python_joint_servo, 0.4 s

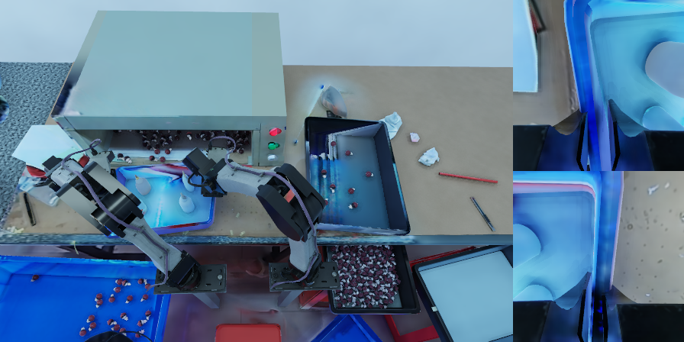R joints 49 104 65 -27 15 47, 271 115 45, 46 14 -88, 1 -99 -15, 10. L joints 53 114 79 -49 29 52, 263 426 37, 43 -22 -87, -5 -97 22, 17. Camera -159 -4 926, 50 -3 -87, -3 -100 2
right.servo_j([0.858, 1.808, 1.140, -0.466, 0.258, 0.822])
right.gripper.move(0.010)
left.servo_j([0.927, 1.989, 1.372, -0.859, 0.505, 0.905])
left.gripper.move(0.017)

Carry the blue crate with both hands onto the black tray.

right.servo_j([0.865, 1.758, 1.165, -0.515, 0.270, 0.815])
right.gripper.move(0.000)
left.servo_j([0.937, 1.920, 1.404, -0.917, 0.525, 0.930])
left.gripper.move(0.000)
